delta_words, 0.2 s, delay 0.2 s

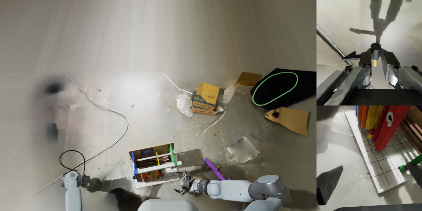R 83 1476 283, -73 62 28, 16 -24 96, 101. L -578 1520 278, -32 94 13, 13 17 -98, 15. Camera 1564, -1 87 50, 100 2 0

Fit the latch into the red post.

R right 0 tipaway 0 open 1 L right 57 up 4 near 8 tipaway 6 cw 9 tipright 5 close 15
